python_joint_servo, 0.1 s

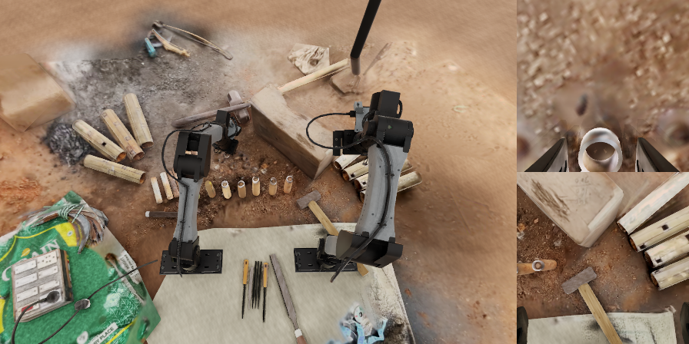R joints -14 76 98 -85 -5 -11, 268 -280 403, 45 -2 -89, -3 -100 0, 98. L joints -10 144 100 -30 5 16, 510 124 19, 26 -14 -96, -45 -90 1, 44. Camera -158 -1 1064, 46 0 -89, -2 -100 0
right.servo_j([-0.236, 1.334, 1.708, -1.486, -0.087, -0.183])
right.gripper.move(0.098)
left.servo_j([-0.176, 2.510, 1.753, -0.531, 0.088, 0.272])
left.gripper.move(0.044)

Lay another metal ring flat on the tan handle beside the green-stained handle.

left.gripper.move(0.040)
